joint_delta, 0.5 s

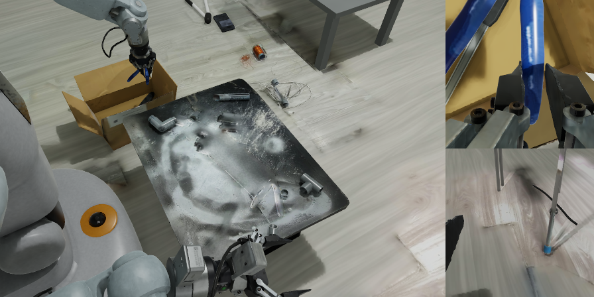R joints -97 73 44 130 27 -18 18, 419 -393 448, 92 -28 -27, -29 -96 -1, 92. L joints -17 -24 82 -78 -166 -1 -53, 445 521 228, 7 19 -98, 93 -37 0, 15. Camera 171 -535 1096, 31 55 -78, 87 -50 0

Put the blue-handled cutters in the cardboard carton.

L573449480578498505554485
